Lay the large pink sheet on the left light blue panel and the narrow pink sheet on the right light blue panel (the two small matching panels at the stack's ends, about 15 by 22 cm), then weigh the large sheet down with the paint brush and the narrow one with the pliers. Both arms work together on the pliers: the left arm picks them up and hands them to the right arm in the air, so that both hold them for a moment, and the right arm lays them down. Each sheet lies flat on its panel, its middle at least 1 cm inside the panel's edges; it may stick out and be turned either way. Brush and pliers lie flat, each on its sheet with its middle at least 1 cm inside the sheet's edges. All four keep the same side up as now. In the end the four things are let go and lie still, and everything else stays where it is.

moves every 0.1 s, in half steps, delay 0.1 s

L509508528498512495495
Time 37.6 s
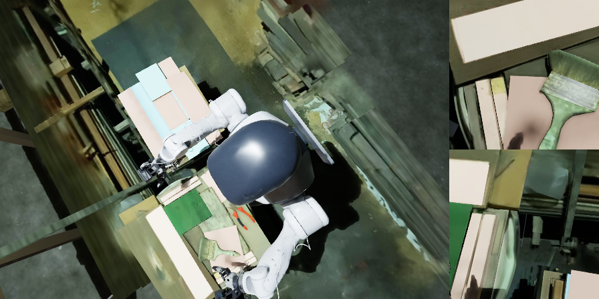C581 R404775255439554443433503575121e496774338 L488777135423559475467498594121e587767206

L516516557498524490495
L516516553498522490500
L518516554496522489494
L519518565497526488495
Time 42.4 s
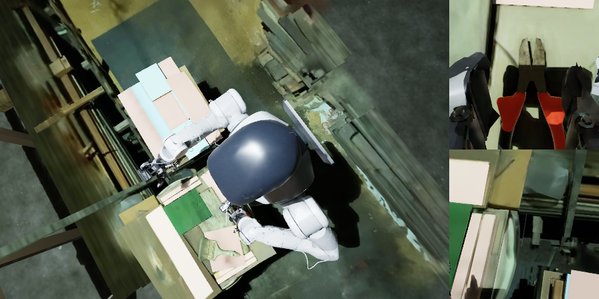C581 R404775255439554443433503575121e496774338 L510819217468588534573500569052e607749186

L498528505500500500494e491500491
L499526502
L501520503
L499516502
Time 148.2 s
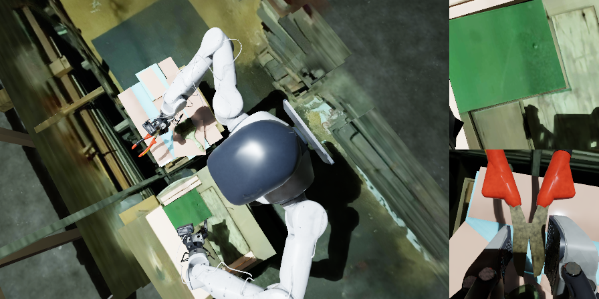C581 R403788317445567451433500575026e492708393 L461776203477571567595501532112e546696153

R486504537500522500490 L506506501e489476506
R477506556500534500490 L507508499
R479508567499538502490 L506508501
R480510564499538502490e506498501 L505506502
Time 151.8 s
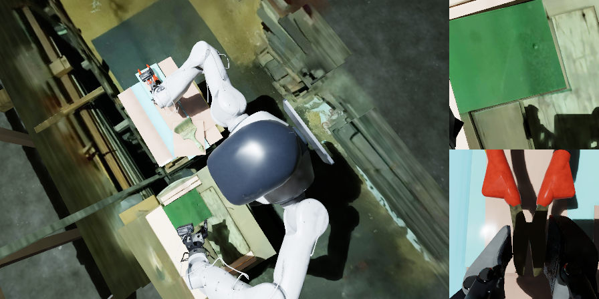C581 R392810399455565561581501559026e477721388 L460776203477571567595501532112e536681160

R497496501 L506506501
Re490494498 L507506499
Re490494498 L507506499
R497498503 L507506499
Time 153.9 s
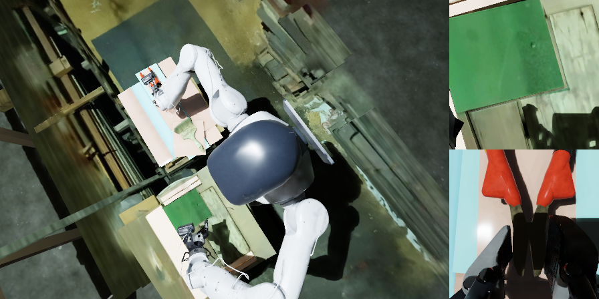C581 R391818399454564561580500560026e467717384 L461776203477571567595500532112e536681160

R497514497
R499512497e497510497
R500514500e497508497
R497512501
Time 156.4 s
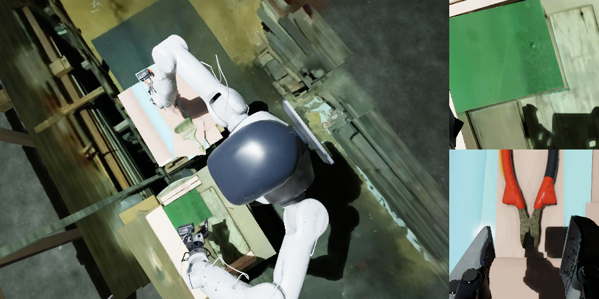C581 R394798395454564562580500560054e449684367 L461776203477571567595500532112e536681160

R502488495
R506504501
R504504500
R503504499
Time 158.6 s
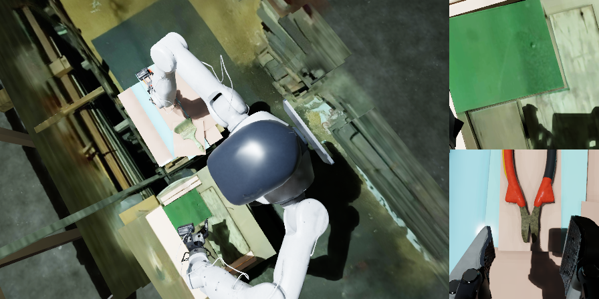C581 R394794393454564561580500560054e449679365 L461776203477571567595500532112e536681160

done
